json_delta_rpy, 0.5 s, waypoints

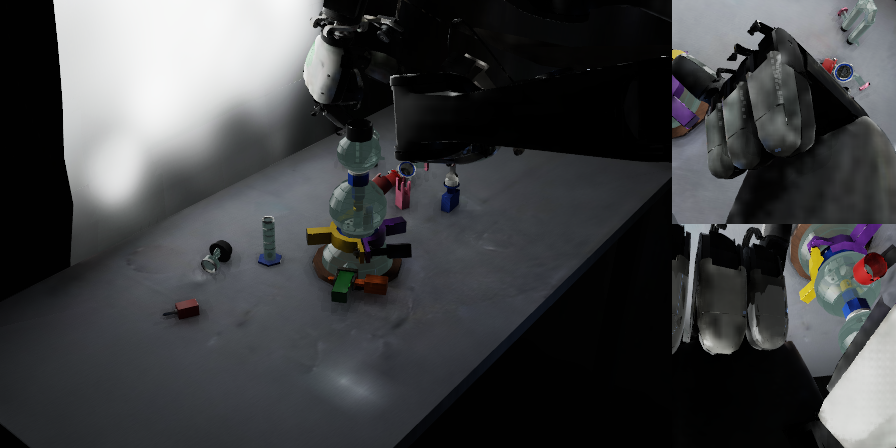R 514 -64 198, -69 -17 -70, -62 -36 70, 77, tips 40 126 70, 44 22 78, 27 74 5, 40 74 -9, 51 73 -27. L 425 -6 175, 26 80 -54, 63 -57 -53, 21, tips 36 -96 68, 35 -49 69, 12 -75 5, 24 -76 -10, 38 -77 -26. Camera -248 942 737, 56 -66 -51, -76 -65 0

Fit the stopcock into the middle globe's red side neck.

{"right": {"position": {"x": 5.4, "y": -21.7, "z": -10.0}, "rotation": {"roll": -0.3, "pitch": -1.6, "yaw": -2.0}, "grip": 0.76, "thumb": {"thumb_x": 0.4, "thumb_y": -1.7, "thumb_z": 0.1}, "index": {"index_x": 0.1, "index_y": 0.6, "index_z": 0.0}, "ring": {"ring_x": -0.1, "ring_y": 0.0, "ring_z": -0.1}}, "left": {"position": {"x": -1.5, "y": -1.3, "z": 0.0}, "rotation": {"roll": -0.1, "pitch": -0.3, "yaw": -1.1}, "grip": 0.29, "thumb": {"thumb_x": 0.0, "thumb_y": 0.4, "thumb_z": -0.1}, "index": {"index_x": 0.0, "index_y": -0.5, "index_z": -0.2}, "little": {"little_x": -0.1, "little_y": 0.0, "little_z": -0.1}}}
